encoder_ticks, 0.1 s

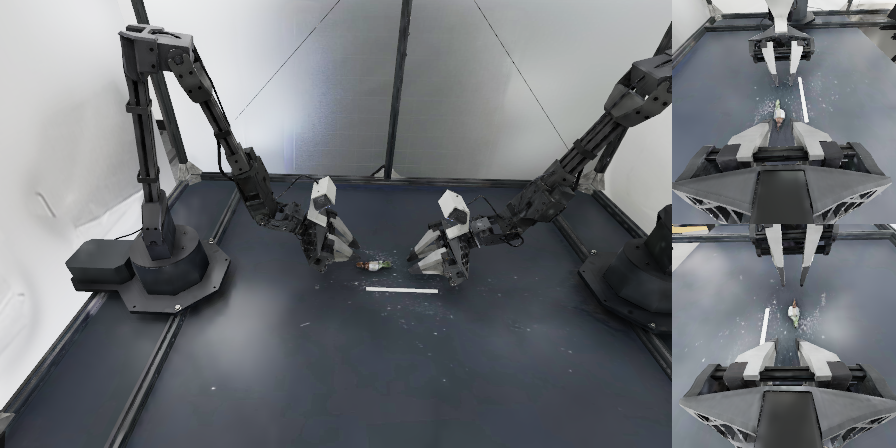R joints -14 21 46 -20 -39 7, 53 -28 26, -3 85 -52, 100 4 0, 29. L joints 18 10 62 22 -44 -5, 60 102 49, 1 -87 -49, -100 0 -1, 30. Camera -492 120 552, 79 3 -61, 4 -100 0
1887,2290,2573,1822,1607,2128,29,2249,2160,2758,2299,1545,1986,30

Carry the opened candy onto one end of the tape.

1881,2292,2564,1828,1603,2123,30,2260,2167,2770,2305,1543,1983,30
